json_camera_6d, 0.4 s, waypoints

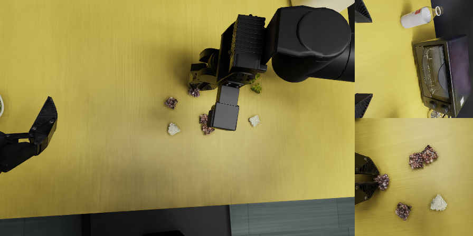R 45 -81 730, -22 12 97, -96 -18 -20, 14. L -242 -51 471, 7 -70 71, 94 28 18, 108. Camera 704, 22 -13 -97
{"right": {"position": [0.045, -0.081, 0.730], "rotation": [-0.147, 0.977, -0.157, -0.964, -0.177, -0.197], "gripper": 0.014}, "left": {"position": [-0.242, -0.051, 0.471], "rotation": [0.323, -0.662, -0.676, 0.944, 0.278, 0.180], "gripper": 0.108}}

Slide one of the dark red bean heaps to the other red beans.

{"right": {"position": [0.039, -0.025, 0.722], "rotation": [0.057, 0.991, -0.119, -0.974, 0.029, -0.226], "gripper": 0.013}, "left": {"position": [-0.242, -0.051, 0.471], "rotation": [0.323, -0.662, -0.676, 0.944, 0.278, 0.180], "gripper": 0.108}}
